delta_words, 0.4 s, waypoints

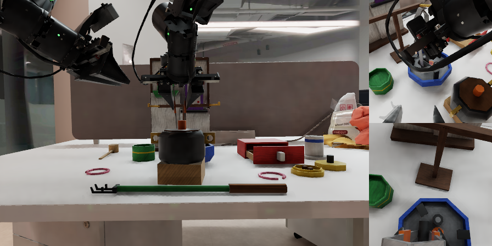R -11 -27 559, -5 71 70, 100 -1 9, 29. L -124 -71 443, 65 42 64, 70 0 -71, 28. Camera 118, 0 3 100, 100 2 0

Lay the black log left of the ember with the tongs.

R left 1 down 4 tipaway 0 close 13 L right 0 open 1
